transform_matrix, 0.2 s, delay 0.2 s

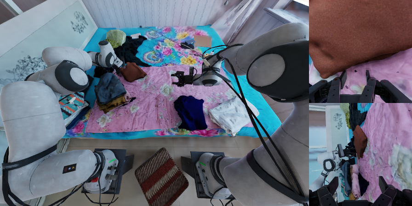R 625 -122 147, 29 91 -29, -10 -27 -96, 89. L 802 413 41, 17 5 -98, -95 -25 -18, 48. Camera 75 5 715, 48 3 -88, 3 -100 -2
right matrix: 0.952 -0.101 0.290 0.625 -0.307 -0.270 0.913 -0.122 -0.014 -0.958 -0.287 0.147; gripper: 0.089
left matrix: 0.258 -0.951 0.170 0.802 -0.966 -0.253 0.051 0.413 -0.005 -0.177 -0.984 0.041; gripper: 0.048

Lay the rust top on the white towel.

left matrix: 0.227 -0.958 0.177 0.804 -0.974 -0.222 0.046 0.416 -0.005 -0.183 -0.983 0.048; gripper: 0.047
